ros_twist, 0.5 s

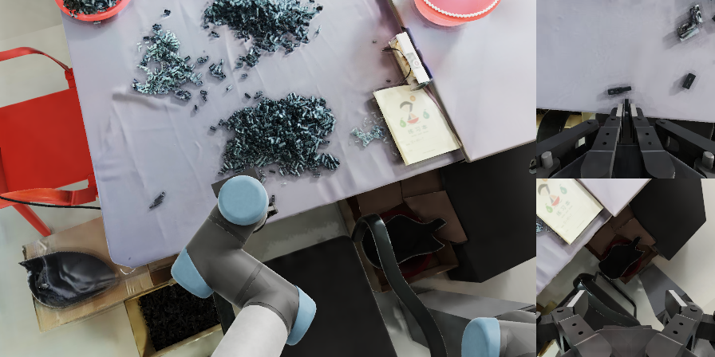R 320 -391 301, -3 -1 -100, -66 -75 2, 85. L 420 113 29, 0 1 -100, 14 -99 -1, 6. Camera 316 99 834, 23 -6 -97, -26 -96 0

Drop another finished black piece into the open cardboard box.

right_twist: {linear: {x: 0.000, y: 0.000, z: 0.000}, angular: {x: 0.00, y: 0.00, z: 0.00}}
right_gripper: {position: 0.085}
left_twist: {linear: {x: 0.001, y: 0.000, z: -0.001}, angular: {x: 0.00, y: 0.00, z: 0.00}}
left_gripper: {position: 0.000}
